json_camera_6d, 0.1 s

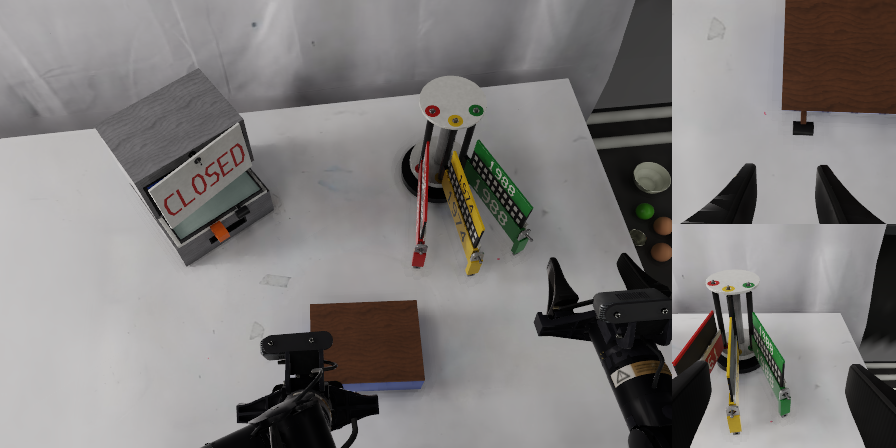R 299 53 684, -6 -74 67, 100 -7 2, 77. L -32 225 748, 1 14 99, 100 -6 0, 33. Camera 944, -2 -47 -88
{"right": {"position": [0.299, 0.053, 0.684], "rotation": [-0.034, -0.674, -0.738, 0.997, -0.071, 0.018], "gripper": 0.077}, "left": {"position": [-0.032, 0.225, 0.748], "rotation": [-0.056, -0.988, 0.142, 0.998, -0.057, 0.001], "gripper": 0.033}}

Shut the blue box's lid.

{"right": {"position": [0.300, 0.053, 0.683], "rotation": [-0.035, -0.674, -0.738, 0.997, -0.070, 0.017], "gripper": 0.077}, "left": {"position": [-0.032, 0.225, 0.742], "rotation": [-0.051, -0.988, 0.147, 0.999, -0.053, -0.009], "gripper": 0.034}}
